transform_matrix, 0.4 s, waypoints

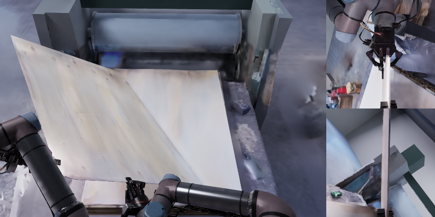R 238 153 392, 90 44 -3, 27 -50 82, 4. L 187 406 568, 15 -82 -56, -27 51 -82, 4. Camera -556 20 1494, 75 -1 -66, 0 -100 1
right matrix: -0.345 0.273 0.898 0.238 0.746 -0.500 0.439 0.153 0.569 0.822 -0.031 0.392; gripper: 0.004
left matrix: -0.950 -0.274 0.150 0.187 -0.275 0.507 -0.817 0.406 0.148 -0.817 -0.557 0.568; gripper: 0.004

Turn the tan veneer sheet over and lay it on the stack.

right matrix: -0.382 0.300 0.874 0.248 0.722 -0.495 0.485 0.163 0.578 0.816 -0.027 0.396; gripper: 0.000
left matrix: -0.939 -0.293 0.182 0.184 -0.313 0.503 -0.805 0.413 0.144 -0.813 -0.564 0.575; gripper: 0.000
